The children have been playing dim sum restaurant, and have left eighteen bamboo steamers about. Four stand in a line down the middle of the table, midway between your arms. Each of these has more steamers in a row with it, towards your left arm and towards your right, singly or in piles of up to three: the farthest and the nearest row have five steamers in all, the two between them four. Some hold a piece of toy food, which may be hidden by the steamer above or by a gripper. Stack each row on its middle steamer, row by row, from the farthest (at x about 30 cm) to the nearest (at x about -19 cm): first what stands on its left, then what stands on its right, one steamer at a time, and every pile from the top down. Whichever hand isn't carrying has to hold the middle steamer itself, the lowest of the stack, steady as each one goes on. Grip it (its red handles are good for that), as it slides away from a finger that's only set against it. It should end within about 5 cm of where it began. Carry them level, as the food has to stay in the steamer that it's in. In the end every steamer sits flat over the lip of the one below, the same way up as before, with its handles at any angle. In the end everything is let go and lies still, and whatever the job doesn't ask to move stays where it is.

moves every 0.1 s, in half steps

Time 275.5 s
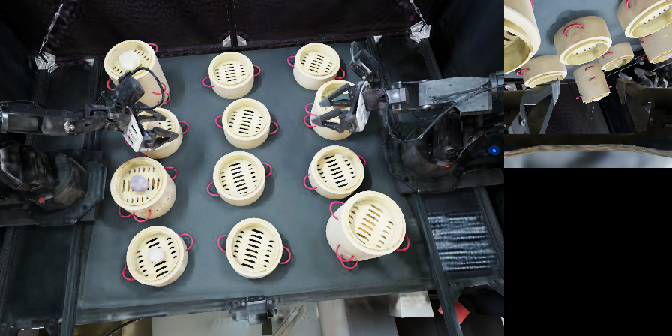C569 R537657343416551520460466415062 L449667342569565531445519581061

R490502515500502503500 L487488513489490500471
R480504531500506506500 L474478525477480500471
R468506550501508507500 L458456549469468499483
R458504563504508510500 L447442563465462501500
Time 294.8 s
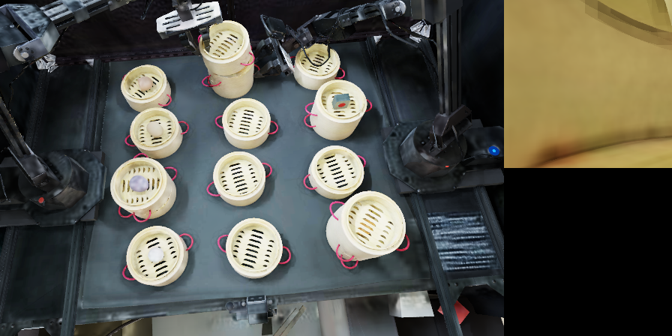C569 R500689401415548479525501403041 L468658392516599503403517483012

L501494496
L500494494
L501494496
L501494499
L500496497
L500496497
L500494500
L499494501
L499494501
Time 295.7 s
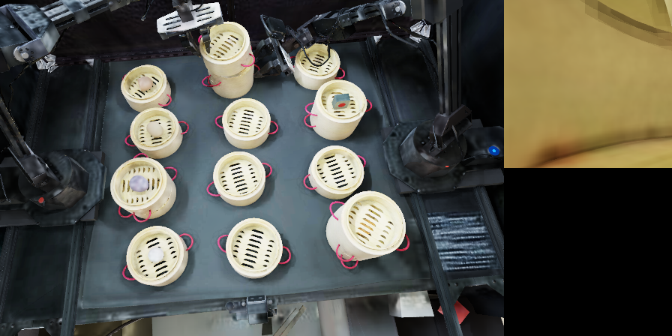C569 R500689401415548479525501403041 L468658392516599503403516483012

hold
hold
hold
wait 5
L503502500499498504490
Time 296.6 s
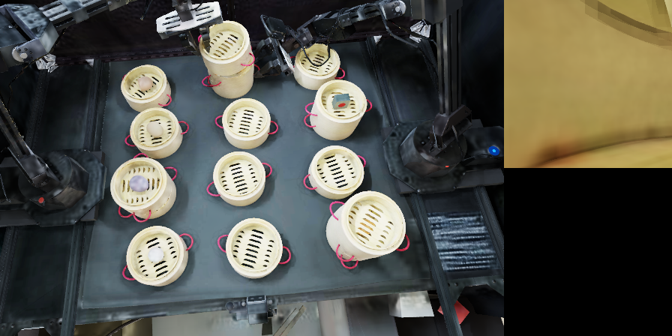C569 R500689401415548479525501403041 L468657392516599503403516483012

L504506496494498511490
L506512497496500510490
L508520500496502507490
L511522503497502506490
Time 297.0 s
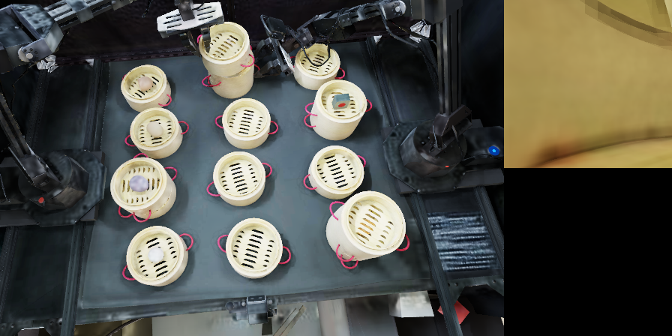C569 R500689401415548479525501403041 L468657392512599502402512482012

L510520504497502506490
L510520504497502506490
L513520504494502506490
L513518504494500506490
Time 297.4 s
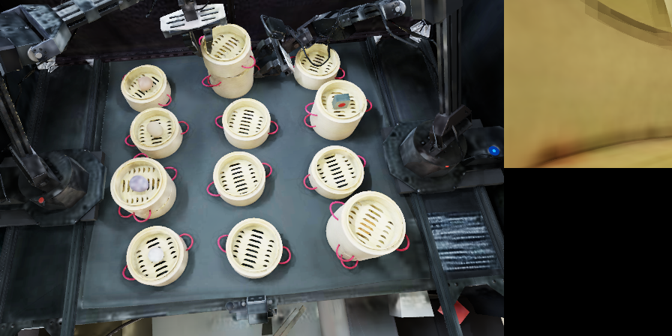C569 R500689401415548479525501403041 L469659392510600500402510482012

L510518504494500508490
L510516504494500508490
L510514502494502508490
L510514502494502506490
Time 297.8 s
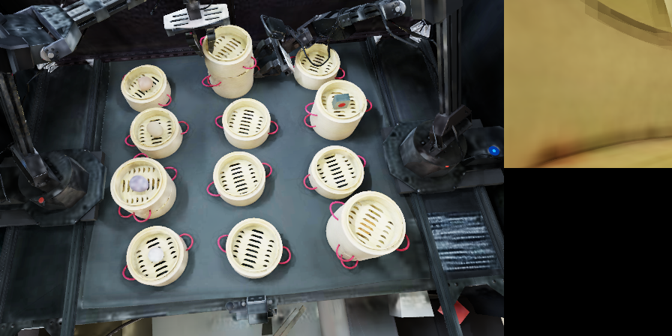C569 R500689401415548479525501403041 L469660393506600497402506481012

L508512500
L507510499
L504512499
L506510500
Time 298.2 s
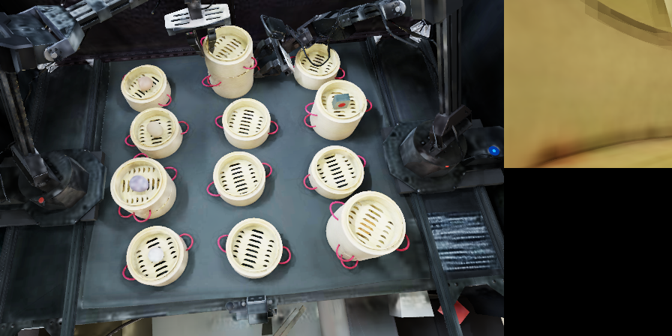C569 R500689401415548479525501403041 L470660393505600497402505481012

L506512500
L504508499
L503504497
hold
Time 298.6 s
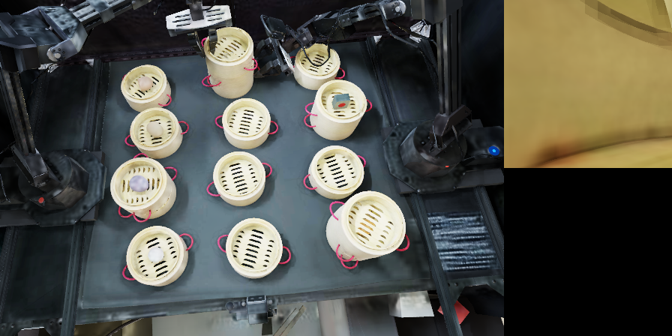C569 R500689401415548479525501403041 L470661393505600496402504482012

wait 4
L501502499500500500521
L501500499500500500521
L501486499500500500516
L499476501
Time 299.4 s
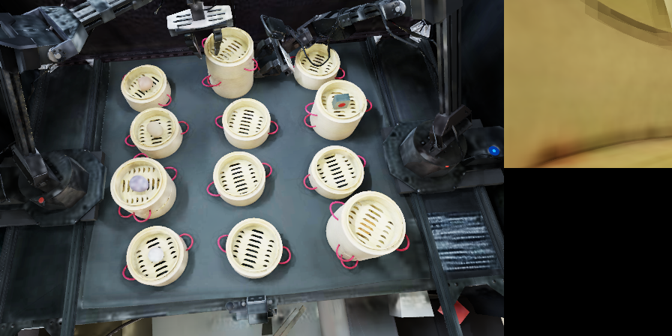C569 R500689401415548479525501403041 L471660393505600496402504482032

L497456503
L497442503
L472450500499500501500
L448464495496500504500
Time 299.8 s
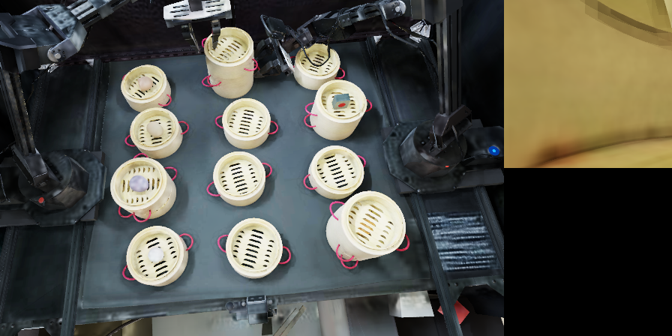C569 R500689401415548479525501403041 L469654392503600494401502483032

L414478491494500503500
L387490492493500501500
L369508493493498498500
L362520489494496497500
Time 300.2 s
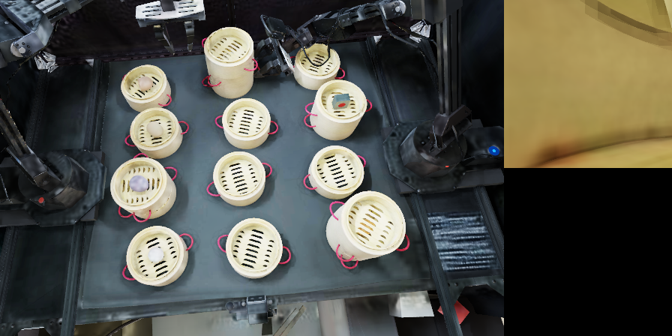C569 R500689401415548479525501403041 L452654390503599489401501485032

L357534482499494493500
L358542479503494492500
L360552479507492493500
L365558478510492493500
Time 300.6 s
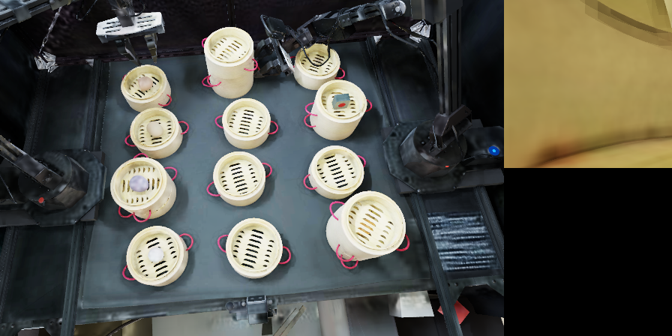C569 R500689401415548479525501403041 L428661386508599491402506483032

L379564478510492496500
L391566480511492497500
L415566482510496502500
L435564485507500504500
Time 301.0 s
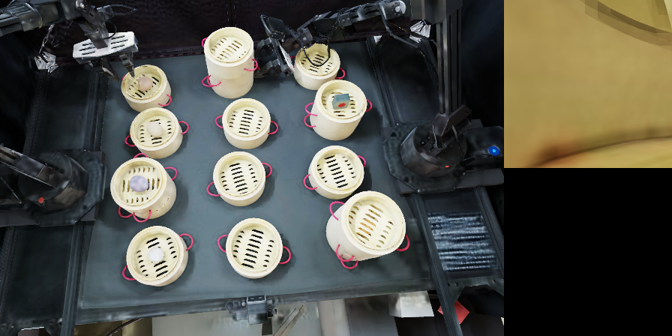C569 R500689401415548479525501403041 L413671384510600498402509481032

L461544488
L476522493
L485512495
L486508494
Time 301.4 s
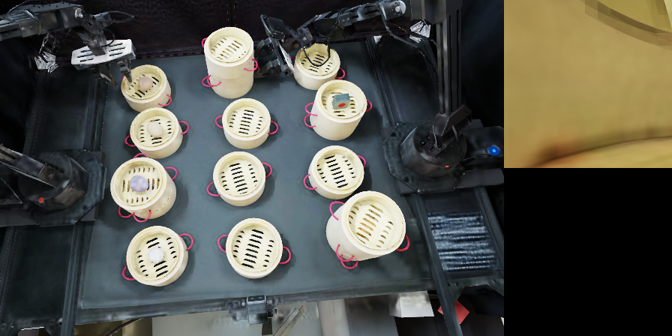C569 R500689401415548479525501403041 L410675383509600499402508483032

L487508496
L487506496
L492506497
L493502498
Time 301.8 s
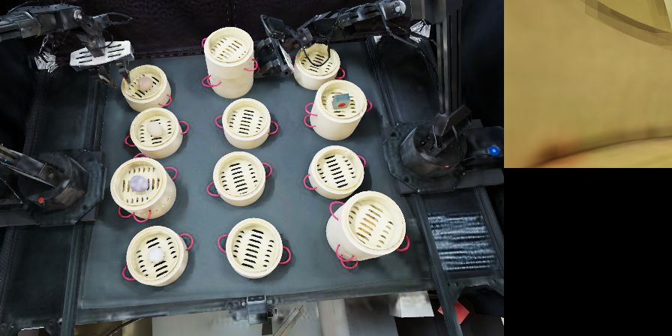C569 R500689401415548479525501403041 L408676382508600499402508482032

hold
hold
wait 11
L501520499
L501538499
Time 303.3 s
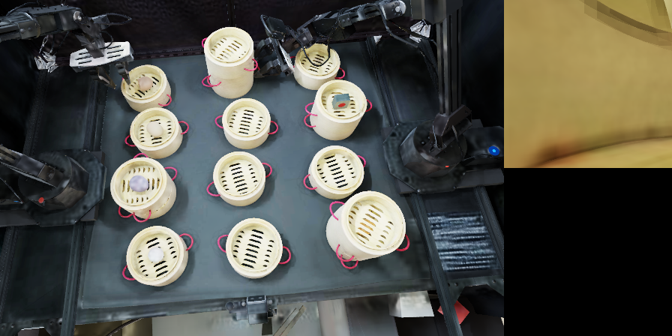C569 R500689401415548479525501403041 L408677382508600500402508482032

L501548501
L501552499
L501536499
L501520499
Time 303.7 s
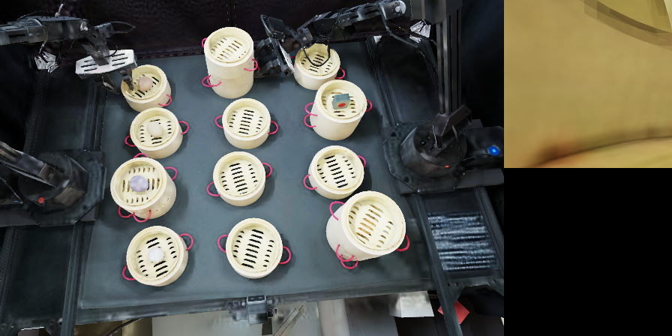C569 R500689401415548479525501403041 L408683382508600500402508482032

L501510499
L503508497
L501508499
L501506499
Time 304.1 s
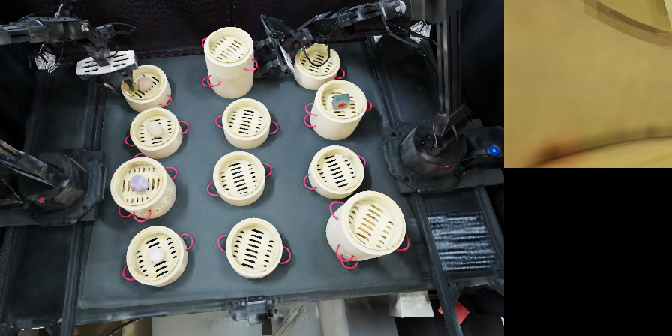C569 R500689401415548479525501403041 L408684382508600499402507482032

hold
hold
hold
hold
L500500500500500500468
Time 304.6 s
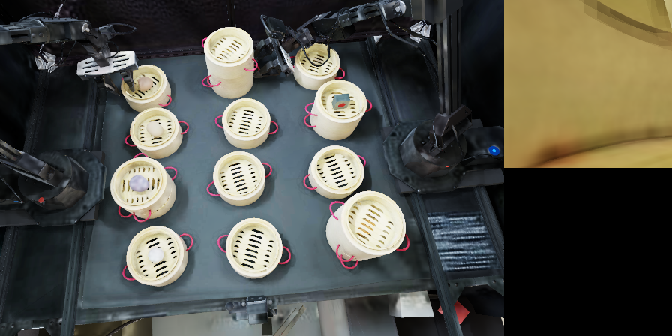C569 R500689401415548479525501403041 L408684382508600499402507482025

L500500500500500500468
L500500500500500500482
L500500500500500500488
L500498500500500500488
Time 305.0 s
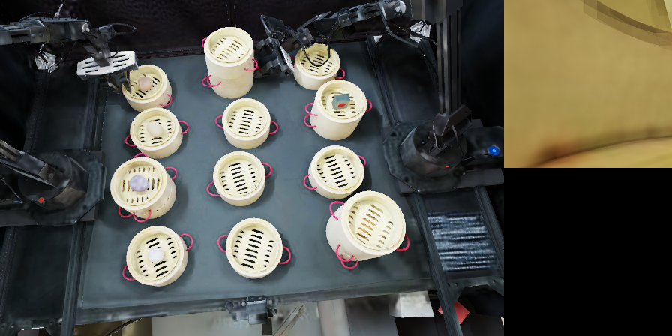C569 R500689401415548479525501403041 L408684382508600499402507482012

L500498500500500500488
L500490500
L500480500
L514452503
L529422513
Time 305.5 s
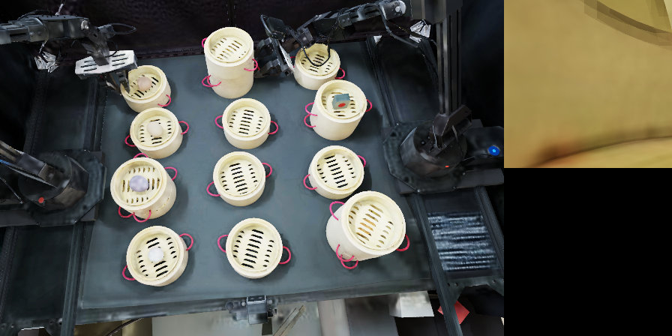C569 R500689401415548479525501403041 L408681381507600496402506481012

L555392522506500497490
L569376522506502497490
L584366521506502497490
L593362519506502497490
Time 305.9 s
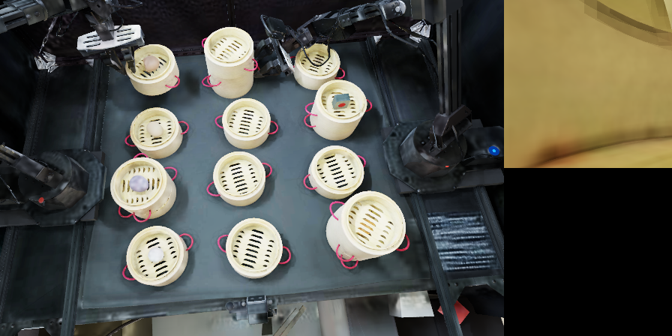C569 R500689401415548479525501403041 L420663384507600496402507481012

L606368517506500497490
L613378516
L621402516
L628418515
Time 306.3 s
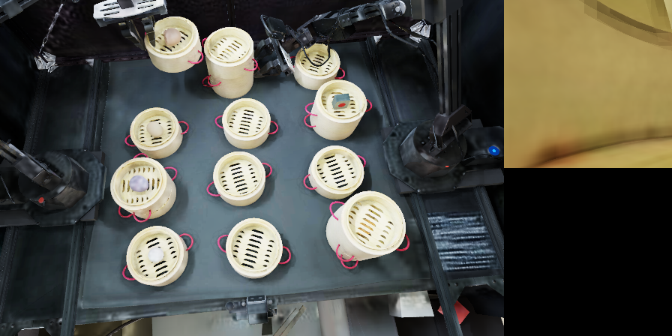C569 R500689401415548479525501403041 L437646386508600497402507481012

L628448515
L626466515
L613492516504502496490
L600506515507502493490
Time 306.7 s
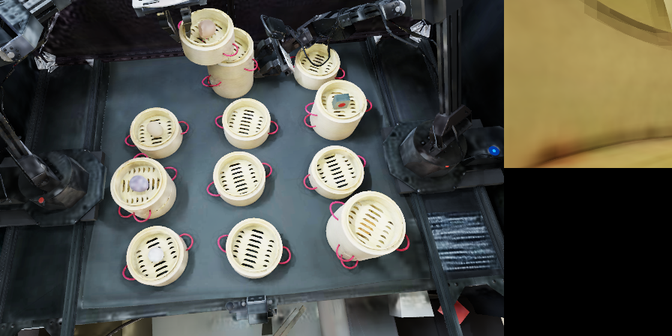C569 R500689401415548479525501403041 L460643389507600497402506482012

L570514518510500490490
L548518521513498487490
L524506516510498490490
L508496509506498494490
